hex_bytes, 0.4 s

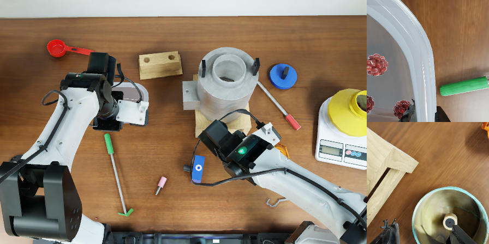R 151 793 219, 24 88 41, 61 20 -77, 26. L -192 782 295, 1 99 10, -3 10 -99, 13. Camera 898, -1 94 35, 100 1 0

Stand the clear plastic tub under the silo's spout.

7FD7FB7FE81480180AB919EE7EE91782980687DFFF
